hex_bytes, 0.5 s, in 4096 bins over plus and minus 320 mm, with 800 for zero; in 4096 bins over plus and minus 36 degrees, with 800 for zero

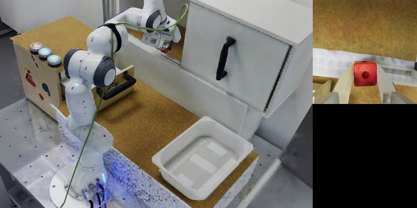R 107 960 1540, 26 93 24, 84 -10 -53, 36. Camera 1257, 4 66 75, 100 -6 0

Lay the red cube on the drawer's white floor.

7F87F97F9800800800FFF
